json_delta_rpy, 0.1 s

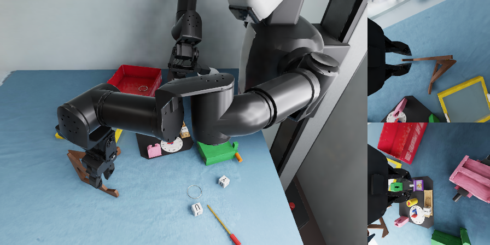R 375 -87 84, 29 9 -95, -29 96 0, 26. L 573 286 75, 19 -11 -98, -49 -87 0, 24. Camera 315 703 724, -1 -73 -68, -100 1 0

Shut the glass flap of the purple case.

{"right": {"position": {"x": 3.5, "y": 1.0, "z": 1.6}, "rotation": {"roll": -0.4, "pitch": 1.0, "yaw": 0.1}}, "left": {"grip": 0.27}}
